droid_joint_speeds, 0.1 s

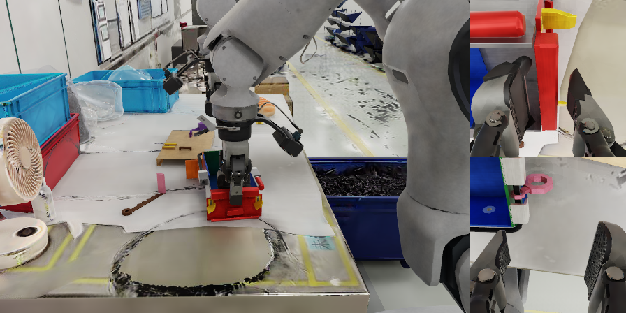R joints 51 -85 -59 -78 71 23 62, 466 -111 126, -1 0 -100, 15 -99 -1, 63. L joints -45 -76 55 -90 98 -36 39, 434 130 56, -1 -2 -100, -14 99 -2, 26. Camera 447 791 400, -2 -93 -38, -100 2 0

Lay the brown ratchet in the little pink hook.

[0.11, 0.09, -0.05, 0.00, -0.05, -0.06, 0.08, 0.49, 0.00, 0.00, 0.00, 0.00, 0.00, 0.00, 0.01, 0.78]
